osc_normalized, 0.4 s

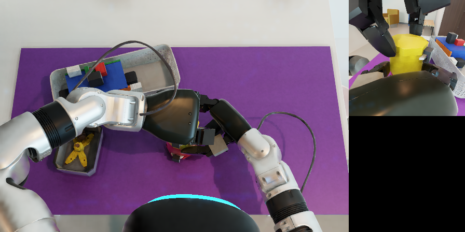R 290 26 71, -31 94 -14, 95 32 5, 54, tips -32 50 137, -33 114 128, -56 41 57. L 281 27 119, 26 -8 -96, -22 -98 3, 55, tips 7 51 133, 7 116 137, 44 42 57. Camera 13 6 855, 37 4 -93, 8 -100 -1

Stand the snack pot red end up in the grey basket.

[0.000, 0.000, 0.000, 0.000, 0.000, 0.000, 0.78, 0.000, 0.000, 0.000, 0.000, 0.000, 0.000, 0.000, 0.000, 0.000, -0.004, 0.002, -0.006, 0.006, -0.002, 0.001, -0.63, 0.008, -0.023, 0.001, 0.003, 0.019, 0.001, 0.000, 0.000, 0.000]
